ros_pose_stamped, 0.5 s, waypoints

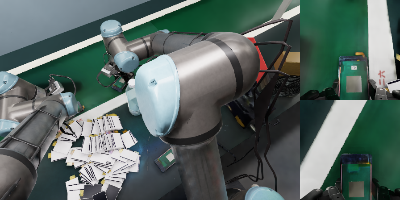R 695 -176 14, 0 0 -100, 88 47 0, 56. L 672 100 16, 1 -33 -94, -100 -5 1, 56. Camera 144 1 768, 44 -27 -86, -53 -85 -1
right_pose: {position: {x: 0.6948, y: -0.1760, z: 0.0143}, orientation: {x: -0.516, y: -0.857, z: 0.000, w: 0.000}}
right_gripper: {position: 0.0557}
left_pose: {position: {x: 0.6715, y: 0.1002, z: 0.0155}, orientation: {x: 0.714, y: -0.680, z: 0.117, w: 0.118}}
left_gripper: {position: 0.0555}

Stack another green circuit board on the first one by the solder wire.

right_pose: {position: {x: 0.6586, y: -0.2534, z: 0.0908}, orientation: {x: -0.577, y: -0.817, z: -0.001, w: 0.000}}
right_gripper: {position: 0.0160}
left_pose: {position: {x: 0.6312, y: 0.0829, z: 0.0976}, orientation: {x: 0.714, y: -0.680, z: 0.118, w: 0.117}}
left_gripper: {position: 0.0156}
